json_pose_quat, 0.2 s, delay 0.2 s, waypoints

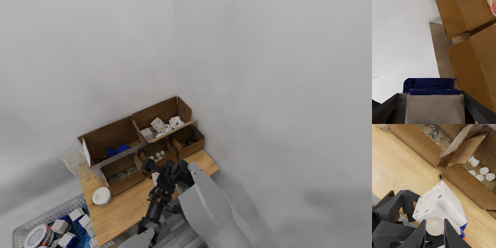R 477 156 163, 33 45 -83, 93 -33 18, 20. L 489 151 106, 93 -28 24, 35 44 -83, 64. Base. Camera 158 57 836, 67 1 -75, 1 -100 0
{"right": {"position": [0.477, 0.156, 0.163], "rotation": [0.087, -0.767, -0.571, -0.278], "gripper": 0.020}, "left": {"position": [0.489, 0.151, 0.106], "rotation": [0.622, -0.221, 0.575, -0.483], "gripper": 0.064}, "base": [0.000, 0.000, 0.000]}

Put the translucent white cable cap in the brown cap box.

{"right": {"position": [0.477, 0.136, 0.188], "rotation": [0.062, -0.744, -0.606, -0.274], "gripper": 0.009}, "left": {"position": [0.491, 0.154, 0.106], "rotation": [0.620, -0.229, 0.577, -0.479], "gripper": 0.024}, "base": [0.000, 0.000, -0.001]}
